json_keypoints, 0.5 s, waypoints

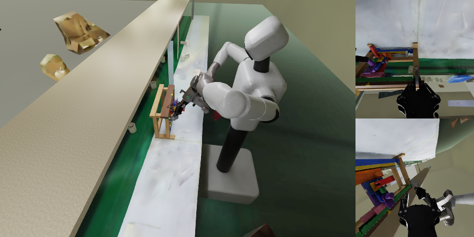R 347 -48 193, 36 93 -12, -87 37 33, 60. L 424 105 234, 49 2 -87, -5 100 -1, 10. Camera 303 798 906, 10 -70 -71, -99 -15 0
{"right": {"points": [304.0, -159.1, 206.9, 381.2, -62.8, 179.7, 312.1, -33.0, 206.0]}, "left": {"points": [365.1, 103.0, 338.4, 423.7, 120.0, 234.0, 425.1, 90.4, 234.2]}}

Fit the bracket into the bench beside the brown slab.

{"right": {"points": [303.5, -159.3, 206.8, 380.9, -63.1, 179.6, 311.7, -33.1, 205.9]}, "left": {"points": [376.6, 103.1, 338.2, 435.3, 115.2, 233.8, 436.2, 95.2, 233.9]}}
